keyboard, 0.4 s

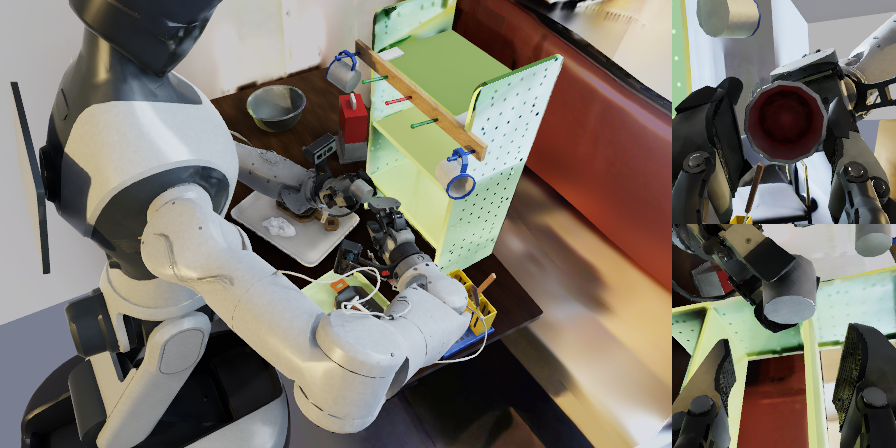R 76 762 679, -39 4 92, 18 -98 12, 60. L 48 763 736, 51 -62 -60, -73 6 -69, 43. Camera 1077, 0 76 65, 100 0 0

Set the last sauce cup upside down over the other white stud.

R> a2 w3 i1 L> x43
